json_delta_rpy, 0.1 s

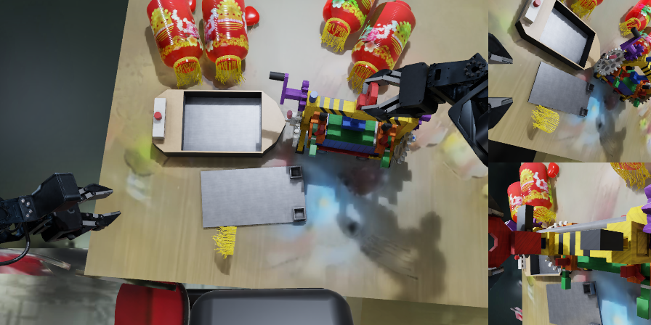R 503 -225 278, 15 69 -71, -98 18 -3, 50. L 292 269 280, 25 -62 -74, -93 -37 -1, 36. Camera 155 20 1162, 24 0 -97, 0 -100 0

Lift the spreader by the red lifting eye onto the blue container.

{"right": {"position": {"x": -0.2, "y": 0.2, "z": -0.9}, "grip": 0.07}, "left": {"grip": 0.36}}
